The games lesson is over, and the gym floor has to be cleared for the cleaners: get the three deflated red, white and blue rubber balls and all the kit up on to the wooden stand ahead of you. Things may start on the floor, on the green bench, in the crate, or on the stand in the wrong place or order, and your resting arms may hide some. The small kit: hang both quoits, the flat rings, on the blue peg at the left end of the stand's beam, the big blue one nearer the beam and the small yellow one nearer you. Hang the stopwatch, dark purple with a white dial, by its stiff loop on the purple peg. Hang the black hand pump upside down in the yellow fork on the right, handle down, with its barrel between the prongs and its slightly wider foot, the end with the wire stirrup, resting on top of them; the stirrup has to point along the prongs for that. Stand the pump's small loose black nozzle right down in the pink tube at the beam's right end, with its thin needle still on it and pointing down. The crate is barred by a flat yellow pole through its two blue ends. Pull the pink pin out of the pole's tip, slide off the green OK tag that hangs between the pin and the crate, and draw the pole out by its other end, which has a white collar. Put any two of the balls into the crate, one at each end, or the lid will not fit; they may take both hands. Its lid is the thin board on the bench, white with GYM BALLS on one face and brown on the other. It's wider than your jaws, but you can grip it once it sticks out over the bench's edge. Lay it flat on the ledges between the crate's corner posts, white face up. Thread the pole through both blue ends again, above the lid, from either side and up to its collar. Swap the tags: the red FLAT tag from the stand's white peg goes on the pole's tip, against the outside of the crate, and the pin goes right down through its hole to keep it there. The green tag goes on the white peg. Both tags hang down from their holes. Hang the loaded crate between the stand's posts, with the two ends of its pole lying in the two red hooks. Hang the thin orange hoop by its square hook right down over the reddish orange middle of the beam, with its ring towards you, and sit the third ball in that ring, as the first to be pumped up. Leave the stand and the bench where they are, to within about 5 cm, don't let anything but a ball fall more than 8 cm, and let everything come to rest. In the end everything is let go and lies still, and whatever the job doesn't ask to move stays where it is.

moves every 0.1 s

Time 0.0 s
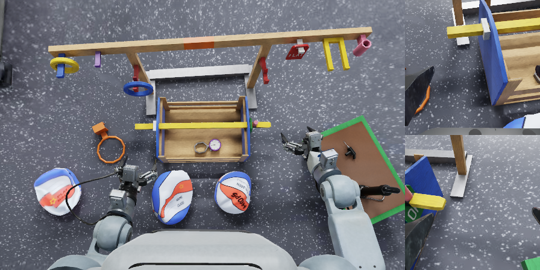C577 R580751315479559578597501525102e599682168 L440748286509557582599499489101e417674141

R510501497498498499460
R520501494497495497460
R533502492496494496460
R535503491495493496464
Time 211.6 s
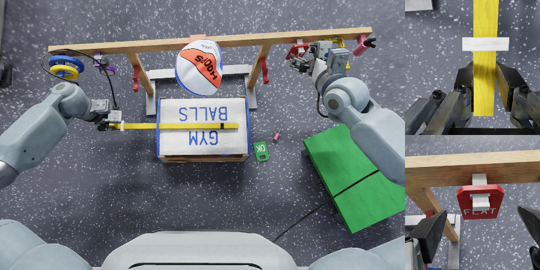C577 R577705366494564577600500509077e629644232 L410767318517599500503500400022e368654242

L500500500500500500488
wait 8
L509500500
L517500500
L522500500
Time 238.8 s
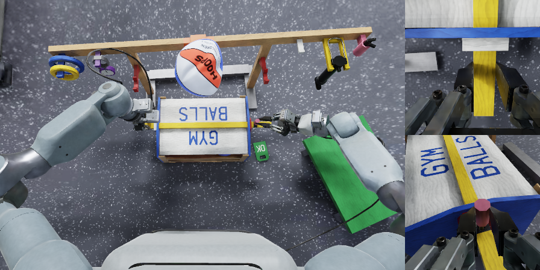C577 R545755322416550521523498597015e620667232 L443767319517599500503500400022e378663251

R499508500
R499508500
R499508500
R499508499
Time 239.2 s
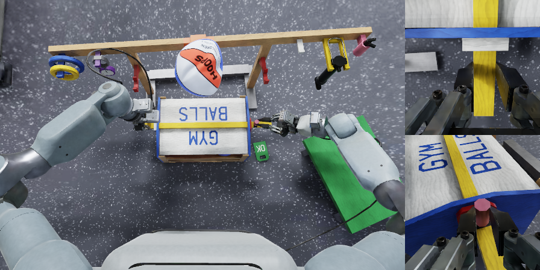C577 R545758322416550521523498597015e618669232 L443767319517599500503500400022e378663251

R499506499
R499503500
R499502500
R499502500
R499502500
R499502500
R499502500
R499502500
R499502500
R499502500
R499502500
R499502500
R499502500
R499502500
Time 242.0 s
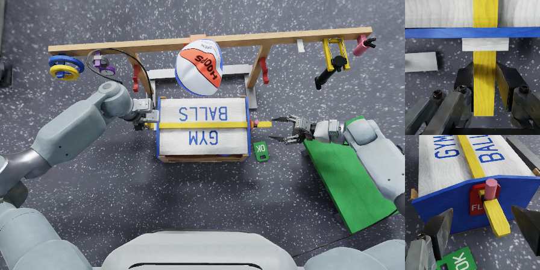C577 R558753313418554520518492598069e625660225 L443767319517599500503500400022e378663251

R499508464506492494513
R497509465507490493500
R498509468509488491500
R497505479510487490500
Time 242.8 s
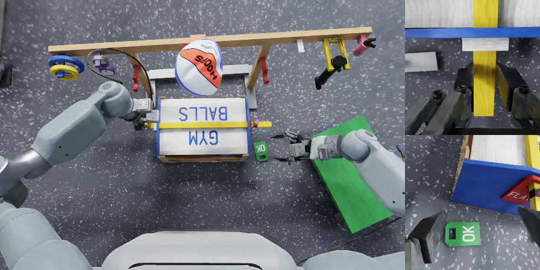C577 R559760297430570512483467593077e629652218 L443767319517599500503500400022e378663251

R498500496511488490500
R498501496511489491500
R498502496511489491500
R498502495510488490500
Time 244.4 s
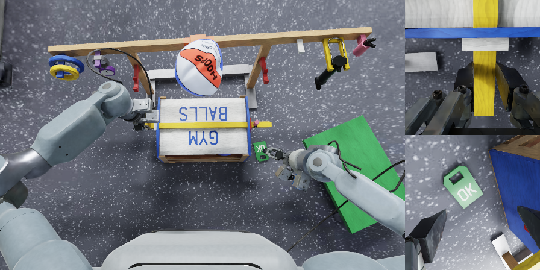C577 R561773294471591528411463526077e630651216 L443767319517599500503500400022e378663251

R497518496508488489500
R498519496508489489500
R497519496508489489500
R497519495508488489500
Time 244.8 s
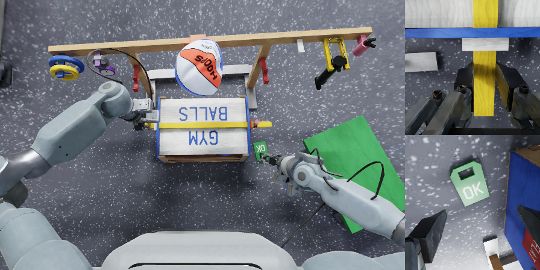C577 R561781294481591538402479503077e628657217 L443767319517599500503500400022e378663251

R499519496508488489500
R500520496508489489500
R500520496508489489500
R499522498505491492500
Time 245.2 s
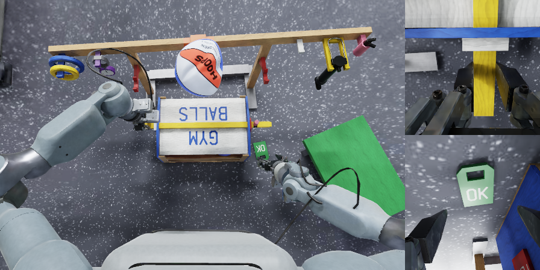C577 R561787294488588547401493486077e625662217 L443767319517599500503500400022e378663251

R500522502502495495500
R501518506502497496500e491516499
R501513506502498497500e493513498
R501511503
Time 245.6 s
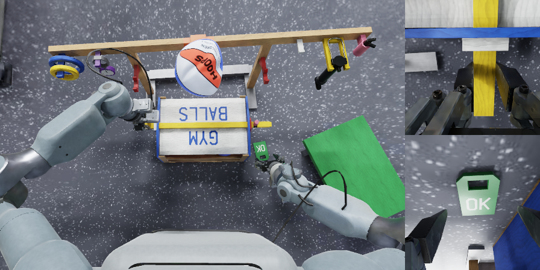C577 R560795295490587549402500480077e622668218 L443767319517599500503500400022e378663251

R501508504
R501507505
R500506505
R501506505
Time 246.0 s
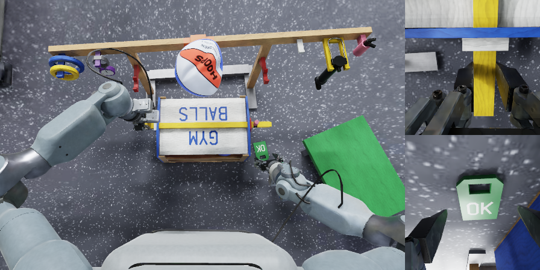C577 R560798296490587549402500480077e620671218 L443767319517599500503500400022e378663251

R500506504
R501505503
R500503502
hold
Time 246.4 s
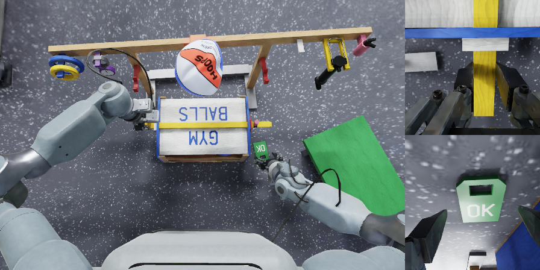C577 R560800297490587549402500480077e619672219 L443767319517599500503500400022e378663251

hold
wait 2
R499506503
R499512506
R499515508500501500500
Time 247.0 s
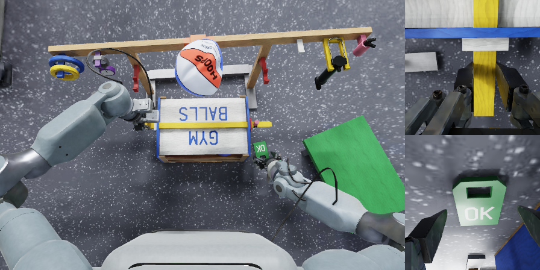C577 R559802299490587549402500480077e618674220 L443767319517599500503500400022e378663251

R501515509
R501509506500501500467
R502503502500501499467
R501500500500501500476
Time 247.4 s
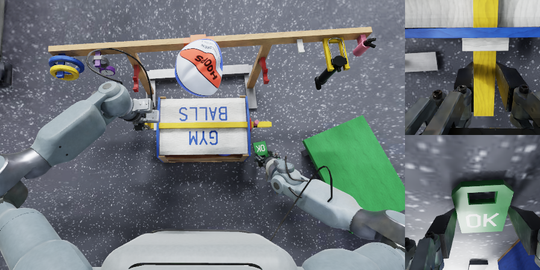C577 R559806301491587549402500481056e616677221 L443767319517599500503500400022e378663251

R500500500500501500489
R500500500500500500489
R500500500500500500489
R500492500
R501483500
R500477501
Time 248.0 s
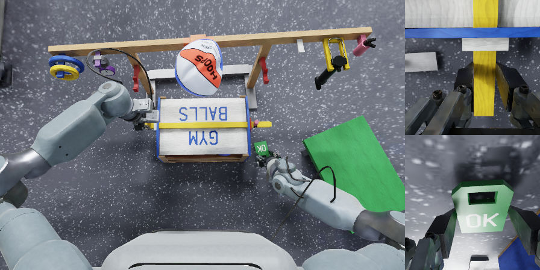C577 R560802300491587549402500481056e617675221 L443767319517599500503500400022e378663251

R498476502
R497477502
R498478503
R499486503
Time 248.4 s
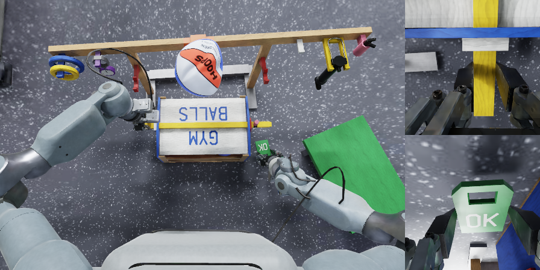C577 R559794300491587549402500481056e620670220 L443767319517599500503500400022e378663251

R499494503
R499498501
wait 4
R504495503500503504490
R507490505499507507490
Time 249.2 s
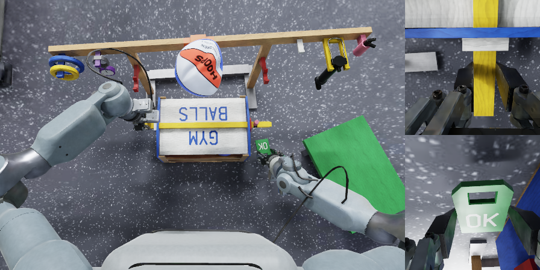C577 R560792301489587549401496484056e622668219 L443767319517599500503500400022e378663251

R512484508499511510490
R510480508499512513490
R514478509499513514490
R514478509499513514490
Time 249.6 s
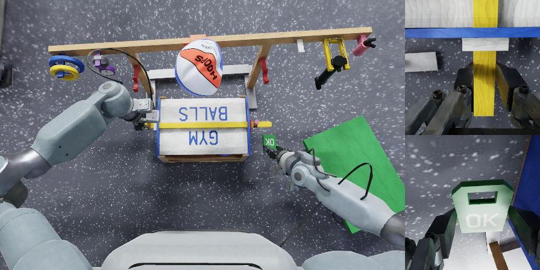C577 R564785304482586548402479501056e625662217 L443767319517599500503500400022e378663251

R514479510499513514490
R514479509498513514490
R515479509498513513490
R516479509499513513490
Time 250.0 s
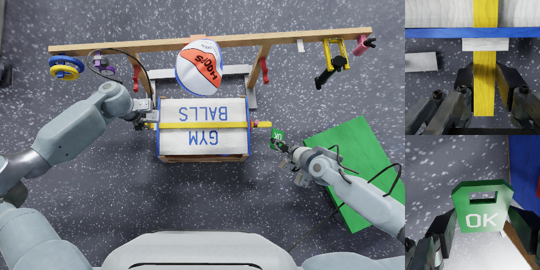C577 R569775308473582550412458522056e629654214 L443767319517599500503500400022e378663251

R514479509499513514490
R516480509498513514490
R514481510498513513490
R513482510498514513490
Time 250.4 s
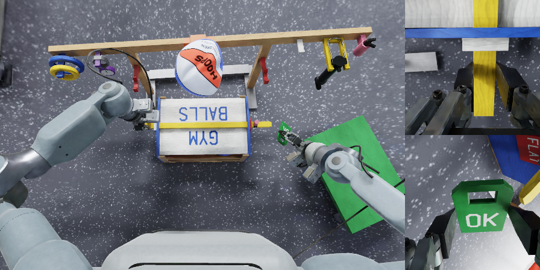C577 R574766313466577554429442540056e631648212 L443767319517599500503500400022e378663251

R509482510498514513490
R508483511498514512490
R504483513498513513490
R502483514498514513490
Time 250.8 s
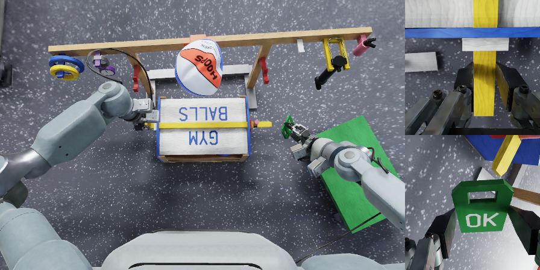C577 R576758318463573558452432555056e632645211 L443767319517599500503500400022e378663251

R503483514498514512490
R502483513498514512490
R501483513498514513490
R501483514498514513490
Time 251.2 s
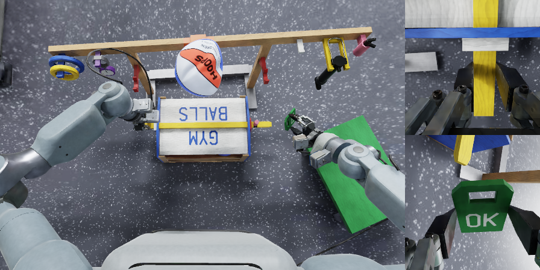C577 R577752323462568562476428565056e633644210 L443767319517599500503500400022e378663251

R502483514497514513490
R501483514497514513490
R501483514498514512490
R501483513498514512490
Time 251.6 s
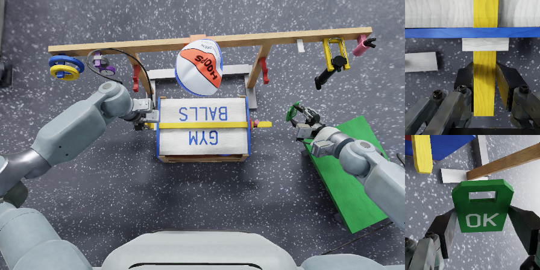C577 R577744329463563568508429570056e633643210 L443767319517599500503500400022e378663251

R501483513498514513490
R501483513498514513490
R501483513498514512490
R500482513498514512490e499505496
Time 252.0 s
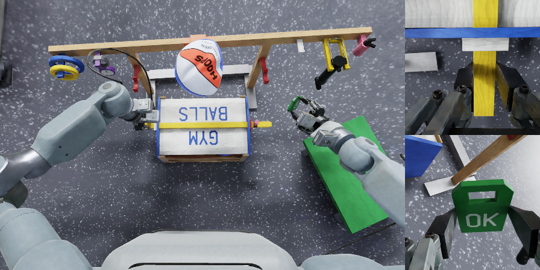C577 R578736335467559573536436568056e633643209 L443767319517599500503500400022e378663251

R500482514498513513490e498507496
R499483514498513514490
R500484515498514513490
R499484515498515513490
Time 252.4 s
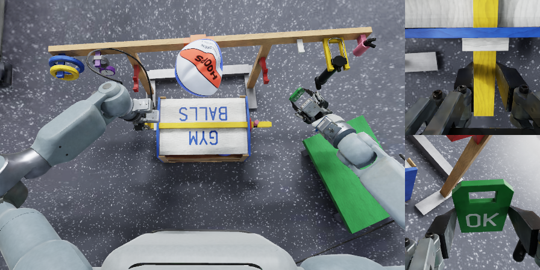C577 R578730341471556578561448560056e632646209 L443767319517599500503500400022e378663251

R498484516499514513490
R498484517499514512490
R498485517499514513490
R497482519500514513490
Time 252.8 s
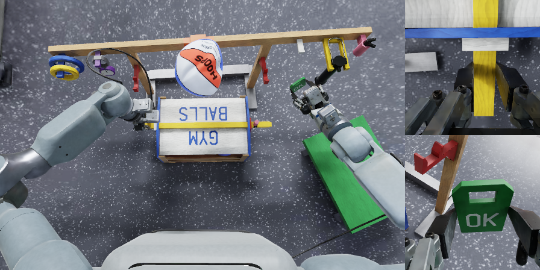C577 R578724348478553582581464546056e630652209 L443767319517599500503500400022e378663251

R498484519500515513490
R497483519500515513490
R497483519500514513490
R498482520500514513490
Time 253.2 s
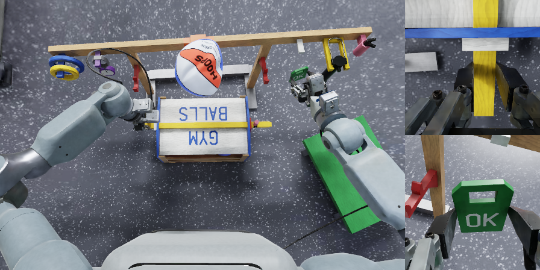C577 R577718354485551585593479529056e627660210 L443767319517599500503500400022e378663251

R499483519500514513490
R498482519500514512490
R498486515500511510490
R497488512500508508490
